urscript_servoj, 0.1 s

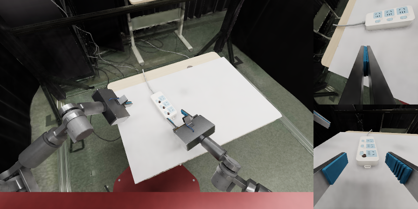R joints 95 -84 39 85 -36 -23 -132, 386 -92 67, 77 50 -39, 54 -84 1, 74. L joints -98 -83 141 -112 1 70 3, 440 130 90, 54 -41 -73, -77 -59 -23, 0. Torso joints 48. Base. Camera 62 0 687, 53 0 -85, 0 -100 0
servoj([1.6530, -1.4627, 0.6785, 1.4780, -0.6355, -0.4047, -2.2988]) # right
rq_move(1) # right
servoj([-1.7098, -1.4499, 2.4575, -1.9604, 0.0162, 1.2294, 0.0544]) # left
rq_move(255) # left
set_torso([0.048])
set_base([0.000, 0.000, 0.0000])

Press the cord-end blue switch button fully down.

servoj([1.6258, -1.4918, 0.7269, 1.4100, -0.7001, -0.3341, -2.2781]) # right
rq_move(0) # right
set_base([0.000, 0.000, 0.0004])
